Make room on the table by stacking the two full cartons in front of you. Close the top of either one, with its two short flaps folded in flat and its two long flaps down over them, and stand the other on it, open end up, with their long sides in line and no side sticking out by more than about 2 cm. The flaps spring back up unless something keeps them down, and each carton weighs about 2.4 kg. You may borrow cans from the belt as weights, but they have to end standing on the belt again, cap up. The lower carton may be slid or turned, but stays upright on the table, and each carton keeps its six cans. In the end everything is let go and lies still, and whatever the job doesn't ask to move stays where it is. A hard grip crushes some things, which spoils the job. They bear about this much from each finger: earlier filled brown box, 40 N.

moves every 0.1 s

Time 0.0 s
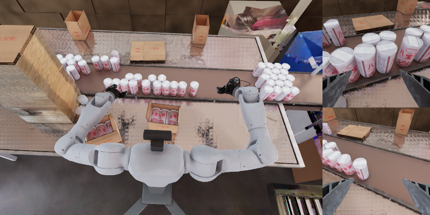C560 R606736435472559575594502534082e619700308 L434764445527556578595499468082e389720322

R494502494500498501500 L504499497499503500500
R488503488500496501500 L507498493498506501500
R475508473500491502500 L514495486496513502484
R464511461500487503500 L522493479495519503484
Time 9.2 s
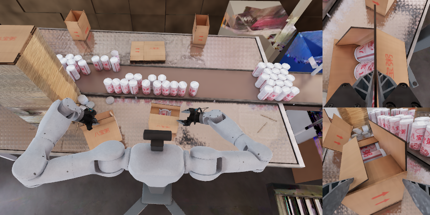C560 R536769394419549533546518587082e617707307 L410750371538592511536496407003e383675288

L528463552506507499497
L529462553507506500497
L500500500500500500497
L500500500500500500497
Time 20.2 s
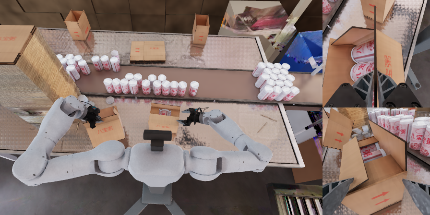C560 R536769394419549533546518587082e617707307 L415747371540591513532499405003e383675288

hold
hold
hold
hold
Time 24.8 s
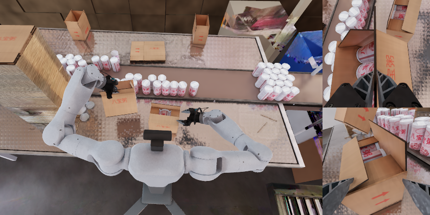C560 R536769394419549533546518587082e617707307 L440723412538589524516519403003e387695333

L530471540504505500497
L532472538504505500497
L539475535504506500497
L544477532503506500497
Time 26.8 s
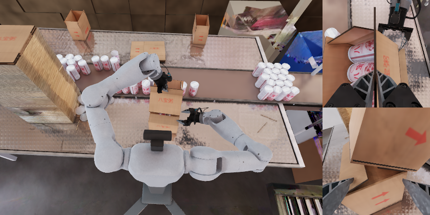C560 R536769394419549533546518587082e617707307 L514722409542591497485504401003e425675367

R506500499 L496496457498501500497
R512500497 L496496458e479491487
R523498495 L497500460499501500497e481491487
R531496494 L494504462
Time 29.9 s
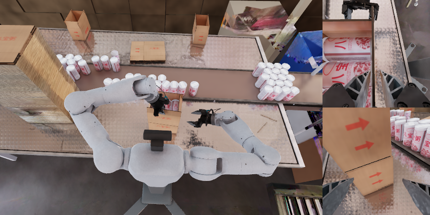C560 R552765389419549533546518587082e620698301 L510731378541591493484499401016e410675359

hold
hold
hold
L496490501500500500510
L491481501500500500510
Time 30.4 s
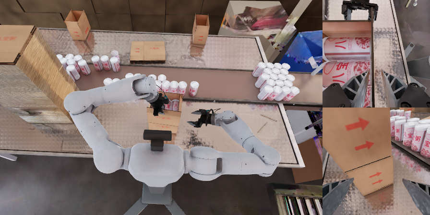C560 R552765389419549533546518587082e620698301 L509728378541591492483499401023e410673358

L482461504501499500529
L476447506501499500524e490463474
L480453508502499499523e492464476
L484467507502499500512
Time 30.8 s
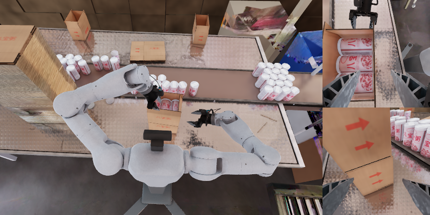C560 R552765389419549533546518587082e620698301 L501712379541591492483499401055e407662351

L492485503500499500507
L498494503
hold
hold
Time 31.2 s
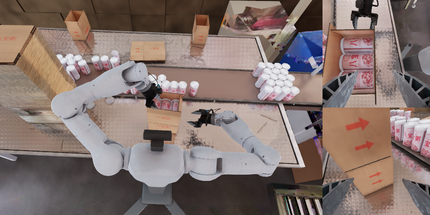C560 R552765389419549533546518587082e620698301 L500709380541591493484500401059e406661349

hold
hold
hold
hold
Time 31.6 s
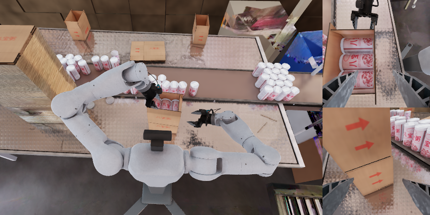C560 R552765389419549533546518587082e620698301 L500709380541591493484499401059e406661349

hold
hold
hold
hold
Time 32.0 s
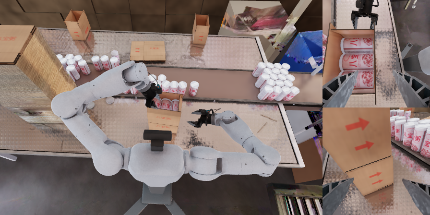C560 R552765389419549533546518587082e620698301 L500709380541591493484499401059e406661349

hold
hold
hold
hold
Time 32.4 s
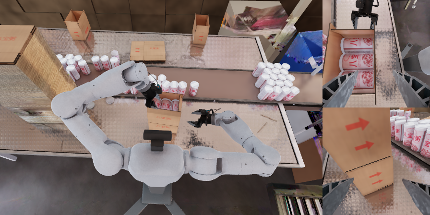C560 R552765389419549533546518587082e620698301 L500709380541591493484499401059e406661349

done
